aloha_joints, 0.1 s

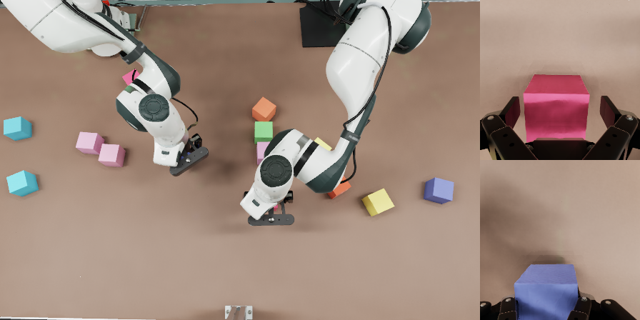R joints 3 36 33 -111 -27 140 16, 508 -168 50, 0 3 -100, 58 -81 -2, 53. L joints -30 63 -8 -55 9 117 -38, 654 95 38, -1 -1 -100, 2 -100 1, 88. Camera 855 42 1027, -33 -3 -94, -1 100 -3
[-0.517, 1.103, -0.147, -0.954, 0.150, 2.049, -0.671, 1.00, 0.053, 0.621, 0.570, -1.936, -0.466, 2.442, 0.283, 0.60]

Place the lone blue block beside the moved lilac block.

[-0.489, 0.866, -0.138, -1.237, 0.160, 2.124, -0.700, 1.00, 0.008, 0.486, 0.648, -1.970, -0.397, 2.334, 0.235, 0.14]
